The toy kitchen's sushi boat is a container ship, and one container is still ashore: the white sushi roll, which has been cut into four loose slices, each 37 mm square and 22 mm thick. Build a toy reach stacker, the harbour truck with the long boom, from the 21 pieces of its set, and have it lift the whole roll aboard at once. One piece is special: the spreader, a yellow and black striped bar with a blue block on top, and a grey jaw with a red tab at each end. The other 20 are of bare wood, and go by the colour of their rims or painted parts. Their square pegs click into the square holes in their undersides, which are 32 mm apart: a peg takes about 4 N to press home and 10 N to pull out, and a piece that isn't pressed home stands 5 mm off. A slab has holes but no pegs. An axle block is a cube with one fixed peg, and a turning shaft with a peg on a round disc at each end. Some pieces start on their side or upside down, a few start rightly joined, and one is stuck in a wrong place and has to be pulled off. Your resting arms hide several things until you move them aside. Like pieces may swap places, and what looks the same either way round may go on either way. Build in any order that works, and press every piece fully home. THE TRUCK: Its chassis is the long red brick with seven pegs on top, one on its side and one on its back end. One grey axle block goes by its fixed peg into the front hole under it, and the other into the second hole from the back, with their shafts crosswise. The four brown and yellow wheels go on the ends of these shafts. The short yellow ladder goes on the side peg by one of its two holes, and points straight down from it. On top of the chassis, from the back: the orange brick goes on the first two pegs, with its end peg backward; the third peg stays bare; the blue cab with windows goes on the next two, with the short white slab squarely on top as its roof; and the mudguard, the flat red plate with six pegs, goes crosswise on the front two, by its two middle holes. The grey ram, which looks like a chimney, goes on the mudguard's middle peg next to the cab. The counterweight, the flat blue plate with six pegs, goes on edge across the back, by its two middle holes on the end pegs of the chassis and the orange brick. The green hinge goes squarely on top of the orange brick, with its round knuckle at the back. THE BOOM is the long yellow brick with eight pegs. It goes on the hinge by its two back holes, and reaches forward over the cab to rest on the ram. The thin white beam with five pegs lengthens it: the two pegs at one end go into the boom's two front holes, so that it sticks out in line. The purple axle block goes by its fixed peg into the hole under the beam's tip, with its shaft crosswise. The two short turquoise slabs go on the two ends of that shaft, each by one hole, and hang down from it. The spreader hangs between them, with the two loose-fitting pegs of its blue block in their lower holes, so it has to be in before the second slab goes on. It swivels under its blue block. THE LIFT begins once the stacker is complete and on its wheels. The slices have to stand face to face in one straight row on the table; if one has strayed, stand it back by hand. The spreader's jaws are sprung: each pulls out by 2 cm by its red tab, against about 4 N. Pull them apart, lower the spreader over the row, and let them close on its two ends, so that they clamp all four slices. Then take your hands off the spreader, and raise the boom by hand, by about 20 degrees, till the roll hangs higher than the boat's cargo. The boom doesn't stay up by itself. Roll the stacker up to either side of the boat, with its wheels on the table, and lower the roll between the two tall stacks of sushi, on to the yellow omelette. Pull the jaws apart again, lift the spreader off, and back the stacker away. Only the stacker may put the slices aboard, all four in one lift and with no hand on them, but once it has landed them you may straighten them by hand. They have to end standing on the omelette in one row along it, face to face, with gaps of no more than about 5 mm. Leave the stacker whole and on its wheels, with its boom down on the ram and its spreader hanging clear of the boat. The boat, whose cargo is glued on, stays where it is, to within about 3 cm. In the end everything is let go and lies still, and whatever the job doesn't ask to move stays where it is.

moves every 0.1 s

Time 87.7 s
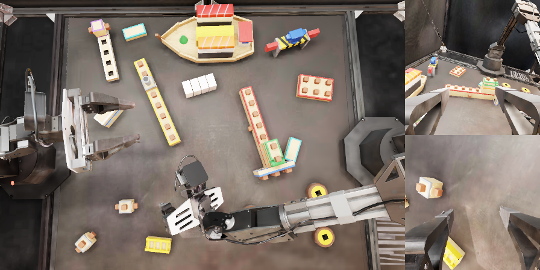C582 R483669230438577515575553540059 L474618271598507520479521595058

R500492500 L497500492500503501500
R500483500 L495501484500506502500
R499468500 L491500473500510503500
R497453499 L489500463501513505500
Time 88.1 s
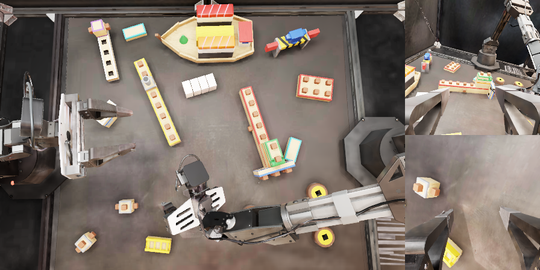C582 R485667231440579516577550540059 L472619266598511513485520597058

R495456498499500503500 L491499471501510504500
R495454498499499503500 L493499476500509503500
R497451498500498503500 L494499481500508503500
R497445499500498503500 L494499480501508504500
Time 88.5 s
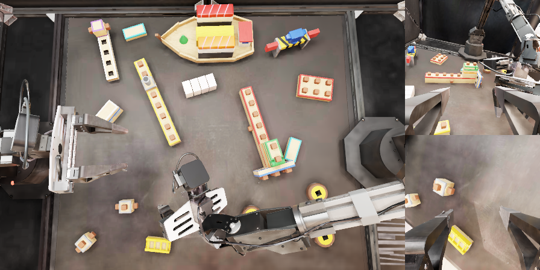C582 R485655231440579515576550541059 L469620258599517503494520598058

R505446502502496502500 L494497480502508503500
R513449505503495502500 L495495480501508502500
R516451507503494502500 L496493481501508501500
R524462509504493501500 L497492482501507503500
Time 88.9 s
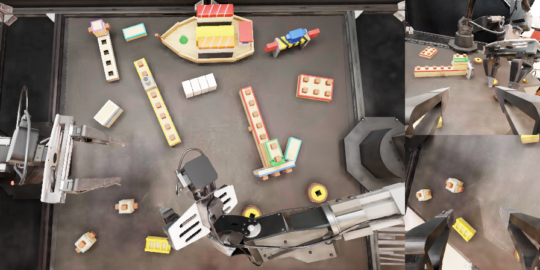C582 R489641232439578515573549547059 L467621251597522495501518598058

R530470513506492500500 L497492483502507504500
R533473515506492500500 L496493483502507505500
R535477515506491500500 L496493483502507505500
R536481516507491499500 L495493483502508505500
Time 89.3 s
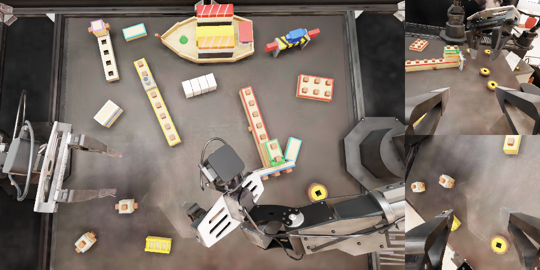C582 R501633238438577514569544558059 L465622246595530488507516598058

R536483516507491499500 L495493484501507504500
R536485516507490500500 L493492482502509506500
R537486516508490500500 L492493480503510507500
R536488516508490500500 L490493478503510508500
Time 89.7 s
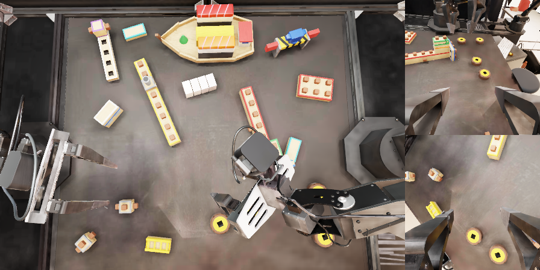C582 R514629243437577514561537570059 L462622241589540480515514598058

R535488516508489500500 L489494478503510508500
R536489516509489500500 L488493479504511508500
R536489516508489500500 L488494481504510509500
R536490515508489500500 L487494483504510509500
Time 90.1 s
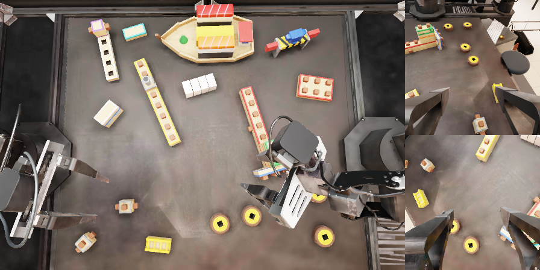C582 R527624249435575513550530581059 L458622234581552473525512596058

R536491516508489501500 L486495482505510509500
R535492516508490501500 L486495484505509509500
R535493515509490501500 L485495484505510509500
R536492515508490501500 L485495486505510509500
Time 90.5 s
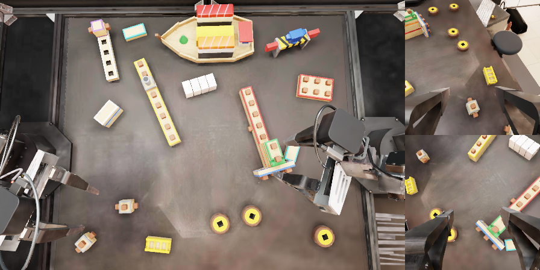C582 R540620255431572512538522590059 L452623229570563468534510594058

R535493515508490501500 L485495487505509508500
R535493515508491501500 L483495487506509509500
R535494515507491500500 L482495487506510509500
R531496513506492500500 L484495489506509508500
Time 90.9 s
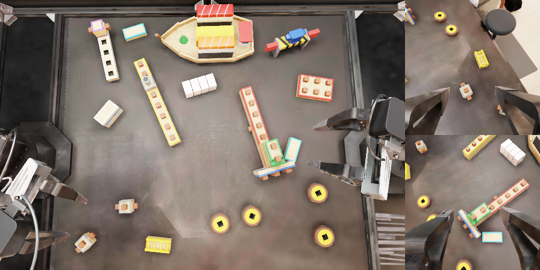C582 R553616261427568510525513596059 L446623226558574466542508590058

R531496513505493500500 L482495490507510509500
R532495513505492500500 L478495489508512511500
R521498509503495500500 L484495492506509508500
R518499508502497500500 L483495492507509508500
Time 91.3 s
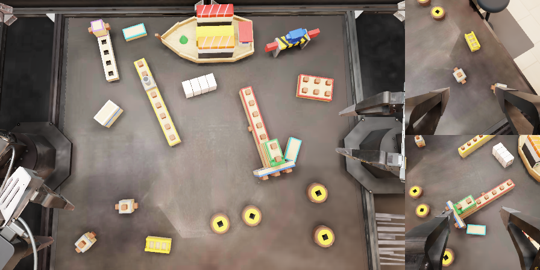C582 R564613265425565509517507598059 L440623223545584468551505586058

R520499507503495499500 L479495492508511509500
R520499508502496499500 L474496491510513511500
R518499509501498499500 L473496492511514511500
R514499505500497499500 L473496493512515511500
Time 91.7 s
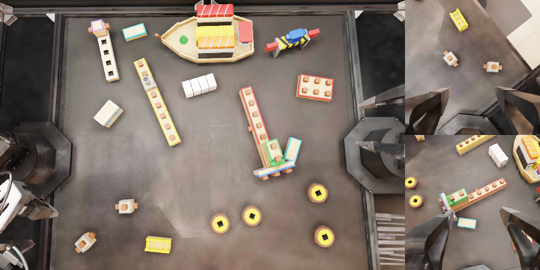C582 R572612269424564509512501599059 L431624221528593474562503578058

R512499505 L474496493511515510500
R510500504498498500500 L474496493511515509500
R508499504 L474497493512516508500
R506499503497499500500 L475497494511516507500
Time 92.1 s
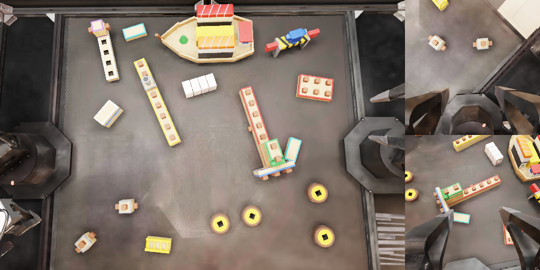C582 R577612271424564509510498599059 L421624219512598485575501566058

R504499501497499500500 L478497494509514506500
R502498500497499501500 L483496495507511505500
R501498501497499501500 L487499496506509504500
R500499502496499501500 L489501496505507503500
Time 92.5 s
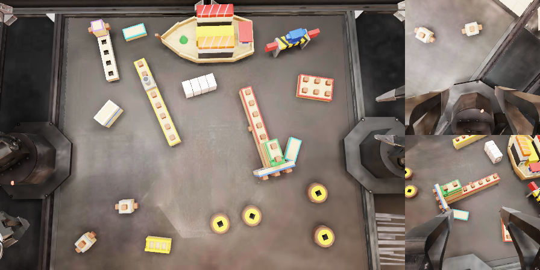C582 R579612271424564509509497600059 L416625218503600495582500557058

R500498503496499501500 L491501496505506503500
R500498502497499501500 L492501497504506502500
R500501502497498501500 L495499497502504501500
R500503502497498501500 L498497498
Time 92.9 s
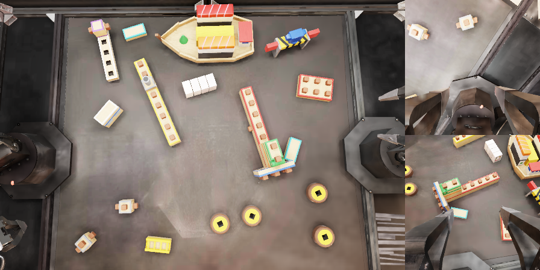C582 R580612272424564509508496600059 L414627217500600500585500553058

R500504503496499501500 L499497498
R499502502496499501500 L499496498
R497501501496499501500 L499496498
R496500501496499501500 L499496497
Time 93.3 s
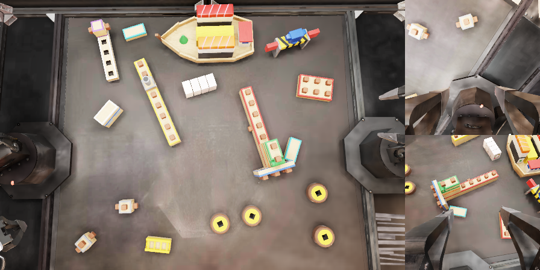C582 R581613272424565509509496600059 L413627218500600500585500553058

R496499502497499501500 L499496497
R497500501496499501500 L499496497
R497500501496499501500 L499496497
R497500501496499501500 L499496498
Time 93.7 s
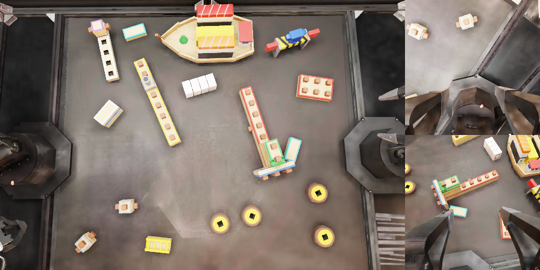C582 R581613272424565509508496600059 L413627217500600500585500552058

R497499502497499501500 L500496498
R497499502497499501500 L499496497
R496499502497499502500 L499496498
R496499502497499502500 L499496498
R497499502496499501500 L499496498
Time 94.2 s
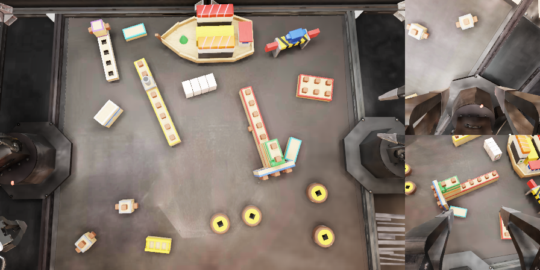C582 R581613272424564509508496600059 L413627217500600500585500552058

R497500502496499501500 L499496497
R497499502497499501500 L499496497
R497499502497500501500 L500496498
R497499502497500501500 L500497498
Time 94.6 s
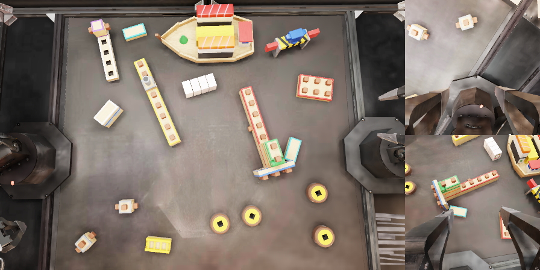C582 R581613272424565509509496600059 L413627217500600500585500552058

R497499502497499501500 L499497499
R496499501496499501500 L499497499
R496499501496499501500 L500497499
R496499501496498501500 L500497498
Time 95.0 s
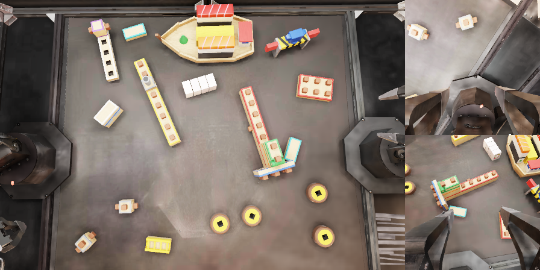C582 R581613272424565509509496600059 L413627217500600500585500552058

R497499501496499501500 L500497498
R497499502496499501500 L500497499
R497499502497499501500 L499498499
R496499502497499502500 L499498499
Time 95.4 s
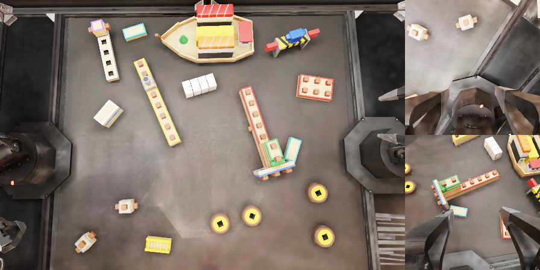C582 R581613272424565509508496600059 L413626217500600500585500552058

R496499502497499501500 L500497498
R497499502496499501500 L500497498
R497499502496499501500 L499498499
R497499502496499501500 L499498499
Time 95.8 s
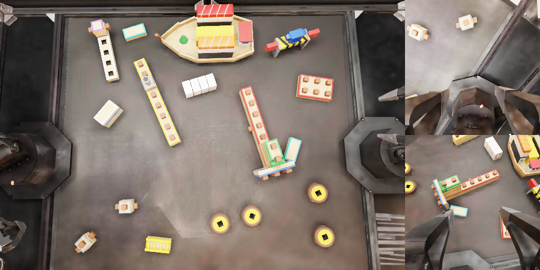C582 R581613272424565509508496600059 L413626217500600500585500552058

R496499503497499502500 L500498499
R496499502497499502500 L500497498
R497499503496500501500 L499498499
R497499502496499501500 L499498499
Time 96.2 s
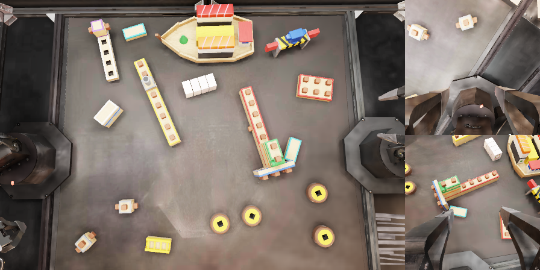C582 R581613272424564509508496600059 L413626217500600500585500552058

R497499502497499501500 L499498499
R491505502497495501494 L500497498
R485511502496490501495 L500497498
R479518499495483500500 L500498499
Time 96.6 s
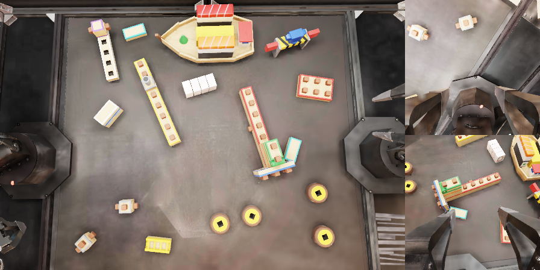C582 R579615272423564504501496600054 L414626217500600500585500552058

R478521500496480499500 L500498499
R478521501496478499500
R479519500496478499500
R480518499495479499500 L500498499
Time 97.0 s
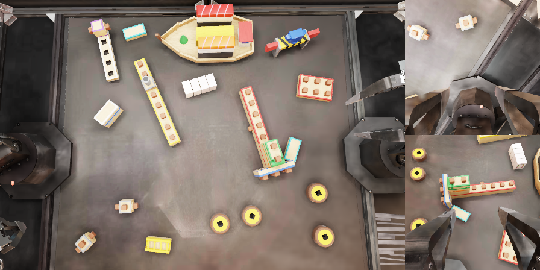C582 R573622272427566484476496597054 L414626217500600500585500552058

R480517498495478499500
R481516498496478499500 L503505496500505500495
R481513499497478499500 L506512492500510500495
R482511499497478500500 L508518490500515500500
